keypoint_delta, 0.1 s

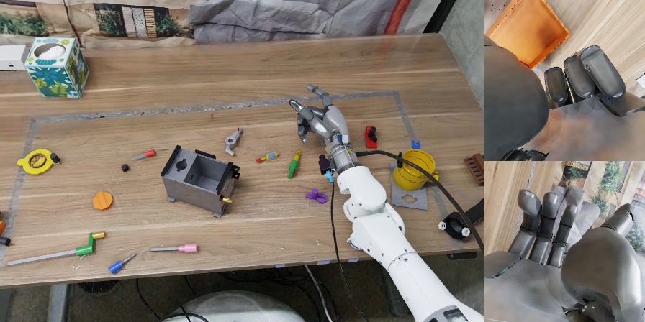R 133 729 648, -63 -49 60, 41 45 79, 95, tips -58 107 238, -54 229 237, -92 134 186, -105 129 162, -107 127 139. L -599 845 357, -17 98 3, 21 0 98, 95, tips -85 107 216, -88 224 216, -36 153 135, -15 154 131, 1 157 123. Camera 876, 0 84 55, 100 0 0

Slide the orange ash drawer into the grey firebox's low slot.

L499506500500500500500500500
